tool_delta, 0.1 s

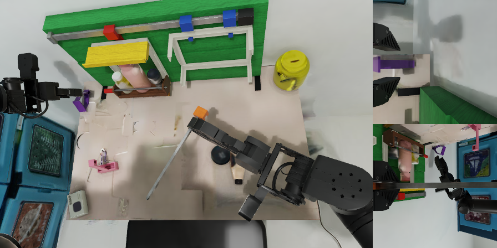R -98 565 193, -84 1 54, -1 -100 1, 10. L -576 745 405, 0 92 39, 100 1 -2, 47. Camera 829, -20 93 32, 98 21 0

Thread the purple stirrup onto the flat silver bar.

R500500500500500500490 L500501516500500500501
